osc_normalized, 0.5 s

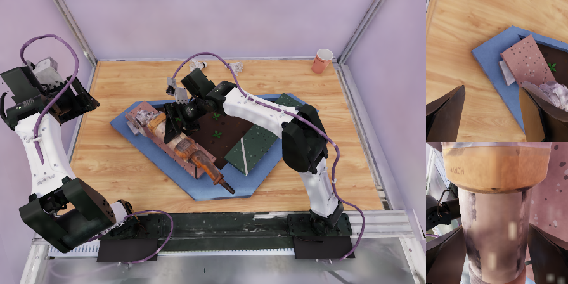R 261 165 146, -14 77 -63, 51 -49 -71, 65. L 323 424 238, 77 0 -63, 24 -93 28, 62. Camera -122 44 838, 46 -1 -89, -2 -100 0

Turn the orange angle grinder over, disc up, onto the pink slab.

[-0.005, -0.008, -0.171, -0.007, -0.001, 0.003, 0.43, 0.000, 0.000, 0.000, 0.000, 0.000, 0.000, -0.42]
